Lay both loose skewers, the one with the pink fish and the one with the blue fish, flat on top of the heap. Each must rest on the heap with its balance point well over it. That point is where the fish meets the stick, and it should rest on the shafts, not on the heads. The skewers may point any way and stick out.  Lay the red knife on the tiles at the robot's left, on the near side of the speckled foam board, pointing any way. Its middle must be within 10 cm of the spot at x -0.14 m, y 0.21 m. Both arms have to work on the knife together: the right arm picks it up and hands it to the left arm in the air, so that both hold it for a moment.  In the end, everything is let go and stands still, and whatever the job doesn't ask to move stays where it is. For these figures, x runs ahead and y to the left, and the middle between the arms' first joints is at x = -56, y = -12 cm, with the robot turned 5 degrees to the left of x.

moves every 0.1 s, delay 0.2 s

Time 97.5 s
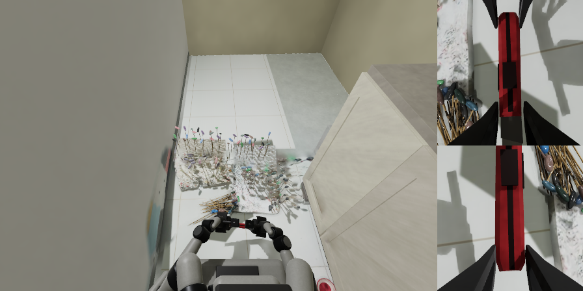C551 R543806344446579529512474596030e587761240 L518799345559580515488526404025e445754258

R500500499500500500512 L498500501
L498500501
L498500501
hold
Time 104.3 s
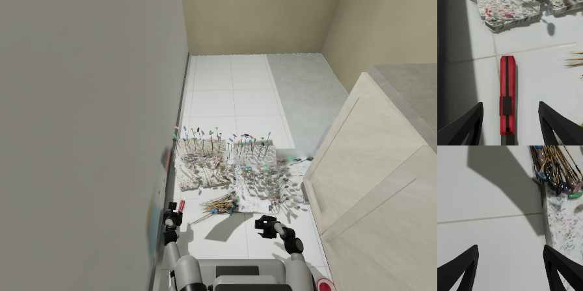C551 R554795340446579529512473596064e590759234 L437813371512564576599501484055e467764254

L498502496
L498502497
L499501498
hold
hold
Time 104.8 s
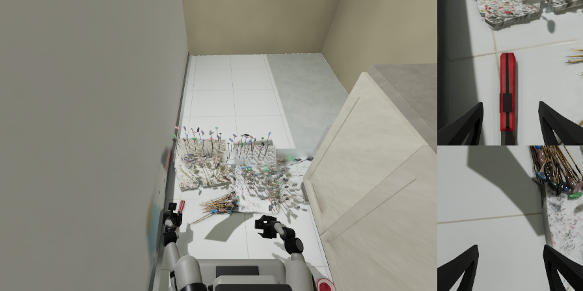C551 R554795340446579529512473596064e590759234 L436813370512564576599501484055e466764254

hold
hold
hold
hold
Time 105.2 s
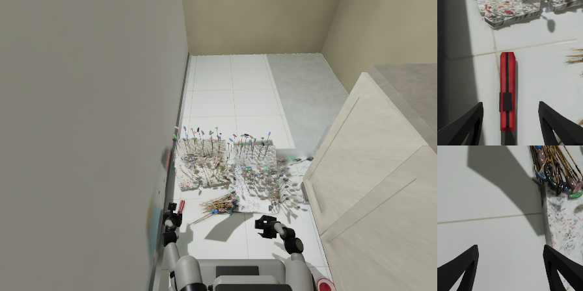C551 R554795340446579529512473596064e590759234 L436814370512564576599500484055e466764254

hold
hold
hold
hold
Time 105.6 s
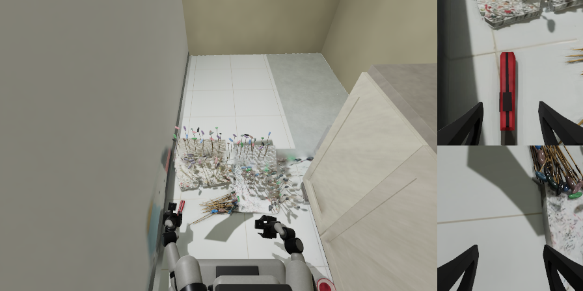C551 R554795340446579529512473596064e590759234 L436814370512564575599500484055e466764254

hold
hold
hold
hold
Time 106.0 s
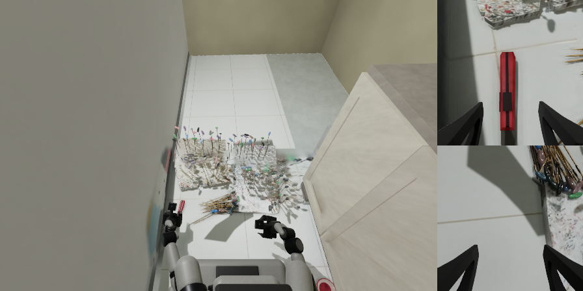C551 R554795340446579529512473596064e590759234 L436814370512564575599500484055e466764254

hold
hold
hold
hold
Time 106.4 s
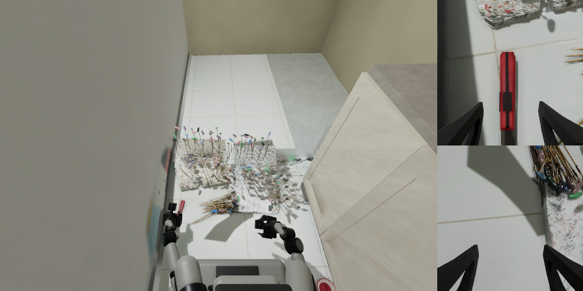C551 R554795340446579529512473596064e590759234 L436814370512564575599500484055e466764254

done
